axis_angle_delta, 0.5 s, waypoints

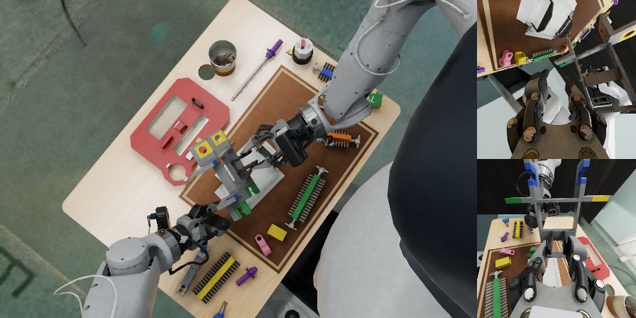R 298 -30 235, 38 91 -18, 91 -33 24, 35. L 282 96 169, -25 -77 -58, 57 -60 55, 28. Camera 224 105 1109, 10 -14 -98, -80 -60 0

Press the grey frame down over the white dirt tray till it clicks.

right position: -0.5 -0.2 -3.5; rotation: -0.91 0.41 0.04 34.7; gripper: 0.0
left position: -2.1 5.1 -3.0; rotation: -0.07 -0.73 -0.68 34.0; gripper: 3.6
